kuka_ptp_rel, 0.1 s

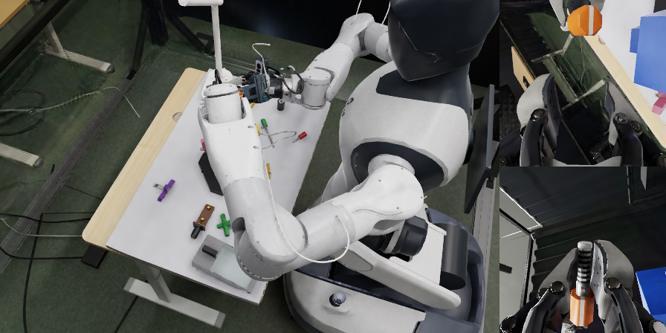R joints -36 -41 11 -131 70 -13 -60, 468 -48 319, 95 32 3, -9 33 -94, 12. L joints -18 -39 7 -108 74 -43 4, 458 43 368, 34 -65 -67, -41 54 -73, 45. Camera 110 743 1244, 19 -51 -84, -94 -35 0

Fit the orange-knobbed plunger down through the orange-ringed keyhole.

R: PTP_REL {A1 -0.77, A2 -2.74, A3 1.13, A4 1.46, A5 0.32, A6 -1.49, A7 -3.04}
R: GRIP(0.0)
L: PTP_REL {A1 0.21, A2 0.52, A3 -0.01, A4 -2.05, A5 -5.46, A6 2.77, A7 -5.99}
L: GRIP(45.8)
